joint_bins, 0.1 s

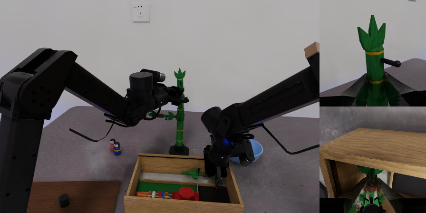R joints 32 108 69 -28 1 117, 366 -82 36, 33 18 -93, -94 -4 -34, 13. L joints -27 111 71 43 7 -1, 514 23 252, 83 -56 3, -56 -83 3, 20. Camera -195 -17 478, 92 14 -38, 15 -99 0

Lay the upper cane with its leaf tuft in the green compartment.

128 128 128 128 128 129 0 128 128 128 128 128 128 20
